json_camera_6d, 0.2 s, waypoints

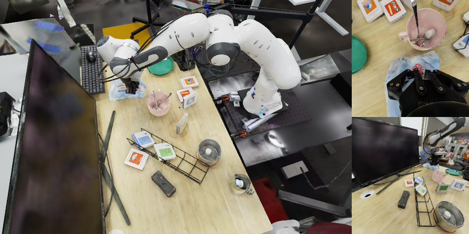R -211 -135 1128, 28 55 78, -22 83 -51, 14. Camera 991, 0 -52 -86
{"arm": {"position": [-0.211, -0.135, 1.128], "rotation": [0.934, 0.025, -0.357, -0.217, 0.833, -0.509], "gripper": 0.014}}

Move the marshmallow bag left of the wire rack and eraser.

{"arm": {"position": [-0.215, -0.164, 1.081], "rotation": [0.933, 0.025, -0.359, -0.215, 0.838, -0.501], "gripper": 0.000}}
